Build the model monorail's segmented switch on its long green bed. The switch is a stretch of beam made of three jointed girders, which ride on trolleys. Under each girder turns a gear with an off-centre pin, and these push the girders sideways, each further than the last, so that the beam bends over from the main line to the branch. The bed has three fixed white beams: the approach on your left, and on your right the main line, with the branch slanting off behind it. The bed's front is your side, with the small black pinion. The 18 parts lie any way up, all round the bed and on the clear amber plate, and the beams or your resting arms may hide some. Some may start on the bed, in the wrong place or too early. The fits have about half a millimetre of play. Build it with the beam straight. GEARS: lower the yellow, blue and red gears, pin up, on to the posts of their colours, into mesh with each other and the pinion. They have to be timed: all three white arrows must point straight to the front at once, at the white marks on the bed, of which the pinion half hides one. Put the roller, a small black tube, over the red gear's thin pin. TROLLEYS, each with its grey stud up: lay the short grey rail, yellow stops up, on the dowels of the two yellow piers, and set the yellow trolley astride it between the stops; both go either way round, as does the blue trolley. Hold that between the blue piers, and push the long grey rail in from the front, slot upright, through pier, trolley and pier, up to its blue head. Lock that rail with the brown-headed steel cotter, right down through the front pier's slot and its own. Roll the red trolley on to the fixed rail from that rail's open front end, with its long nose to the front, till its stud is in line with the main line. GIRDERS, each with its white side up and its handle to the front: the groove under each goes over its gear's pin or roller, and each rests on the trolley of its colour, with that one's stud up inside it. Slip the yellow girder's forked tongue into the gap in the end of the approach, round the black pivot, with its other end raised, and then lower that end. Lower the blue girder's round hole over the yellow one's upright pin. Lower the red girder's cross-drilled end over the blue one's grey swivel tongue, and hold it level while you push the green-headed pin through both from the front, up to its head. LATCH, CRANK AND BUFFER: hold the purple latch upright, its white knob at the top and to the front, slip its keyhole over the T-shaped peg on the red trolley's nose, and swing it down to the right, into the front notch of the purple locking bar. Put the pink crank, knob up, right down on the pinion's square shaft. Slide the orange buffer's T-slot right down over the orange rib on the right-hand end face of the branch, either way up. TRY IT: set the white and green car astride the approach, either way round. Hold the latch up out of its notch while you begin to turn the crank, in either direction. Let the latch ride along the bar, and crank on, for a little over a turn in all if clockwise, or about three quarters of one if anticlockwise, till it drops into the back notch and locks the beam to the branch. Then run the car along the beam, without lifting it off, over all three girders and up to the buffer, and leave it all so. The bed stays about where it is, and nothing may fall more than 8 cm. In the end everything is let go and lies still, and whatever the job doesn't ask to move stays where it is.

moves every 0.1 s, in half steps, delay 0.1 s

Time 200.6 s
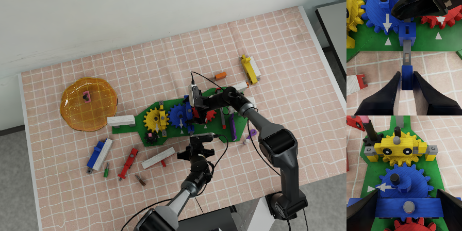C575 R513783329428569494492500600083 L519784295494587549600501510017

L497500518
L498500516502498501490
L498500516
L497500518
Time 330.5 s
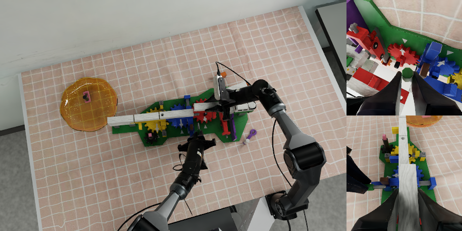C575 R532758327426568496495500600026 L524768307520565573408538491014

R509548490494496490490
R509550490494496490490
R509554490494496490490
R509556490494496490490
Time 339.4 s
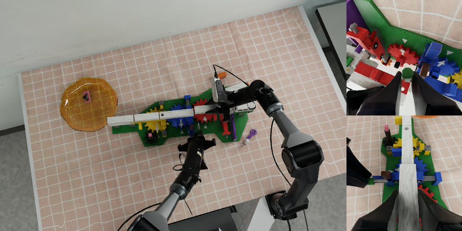C575 R533762326430571493492501600026 L524768307520565573408538491014

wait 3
R500502500
R499506502502502501490
R499510502
R499514502
R501518502
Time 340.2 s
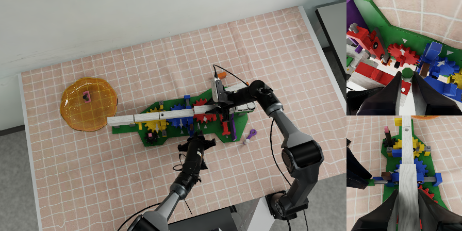C575 R532762326430571493492502600026 L524768307520565573408538491014

R501522502
R503524505
R503526505
R503530503
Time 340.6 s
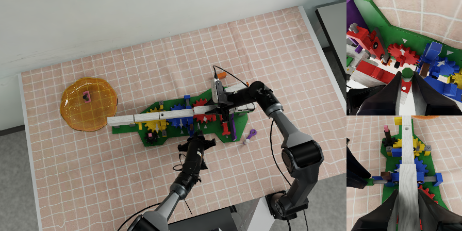C575 R532763326429570494492501600026 L524768307520565573408538491014

R503532503
R503534503
R501532502
R501530502
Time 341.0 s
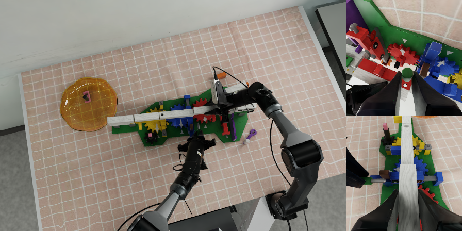C575 R532765326429570494492500600026 L524768307520565573408538491014

R503530503
R503528503
R504528501
R502524501
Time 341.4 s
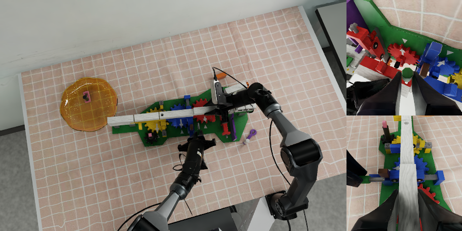C575 R532767326429570494492500600026 L524768307520565573408538491014

R502522501
R503520503
R503518503
R503518503
R504518501
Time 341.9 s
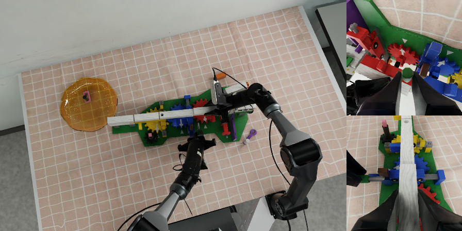C575 R532768326429570494492500600026 L524768307520565573408538491014

R502516501
R502510501
R502504501
hold
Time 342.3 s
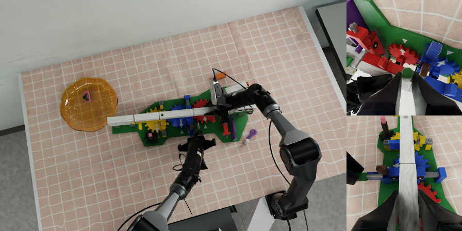C575 R532770326430571494493501600026 L524768307520565573408538491014

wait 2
L499512512
L498524524
L497522532
L497512532
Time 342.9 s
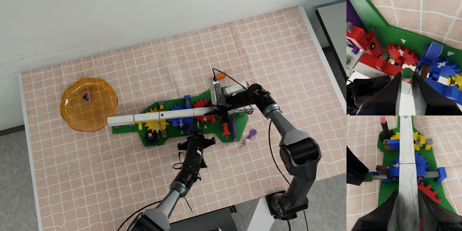C575 R532770326430571494493501600026 L524770309519565573408538491014

L501502521
L501498511
hold
hold
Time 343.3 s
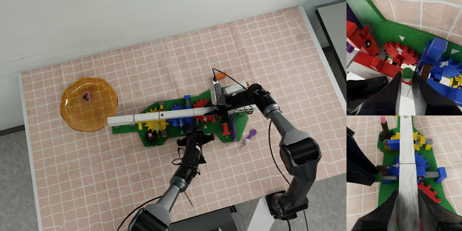C575 R532770326430571494493501600026 L523771313519565574408538491014

hold
hold
L501502502
L500502506500502500490
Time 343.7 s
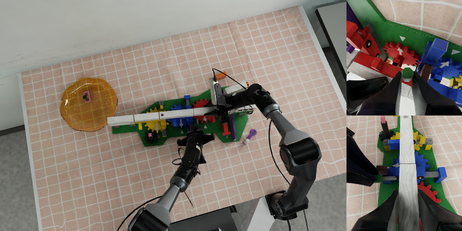C575 R532770326430571494493501600026 L523771313520565574408538491014

L499502510
L499500510
L499500510
L500500508
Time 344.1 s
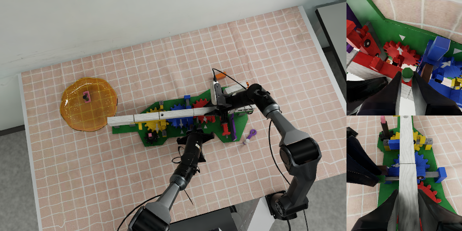C575 R532770326430571494493501600026 L523772314520565573408538492014

L500500508
L498500508
L498500506
hold
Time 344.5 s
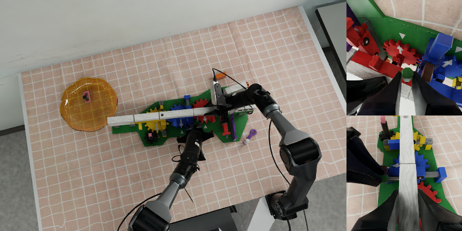C575 R532770326430571494493501600026 L523772316520565573408538492014

hold
hold
hold
L501500504
L500500506
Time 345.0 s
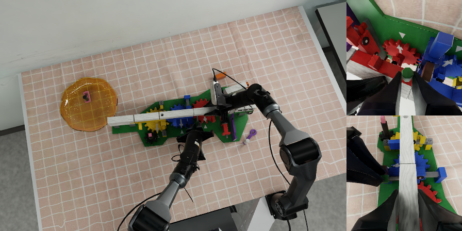C575 R532770326430571494493501600026 L523772316520565573408538492014

L500500508
L499500510
L498500514
L498500516
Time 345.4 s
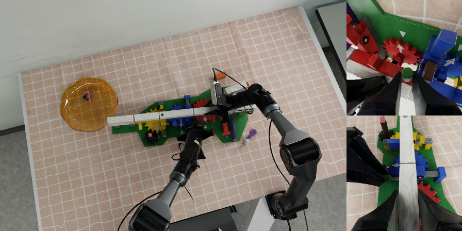C575 R533770326430571495493501600026 L523772317520565573408538492014

L498500516
L498498514
L497500512
L497500512
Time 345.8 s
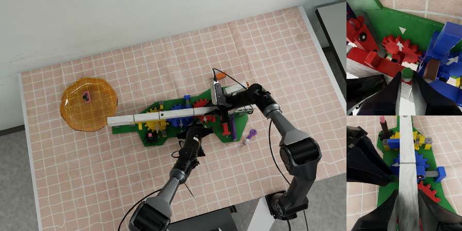C575 R533770327430571495493501600026 L523772320520565573408538492014

L498498514
L498498514
L496500514
L498500508
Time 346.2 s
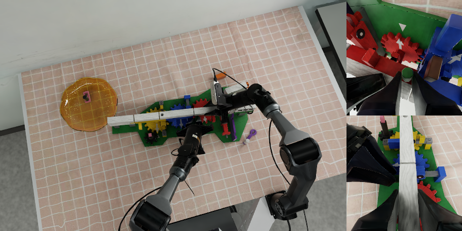C575 R533770327430571495493501600026 L523772322520565573408538492014

L498498506
L498500506
L498498506
L498498506
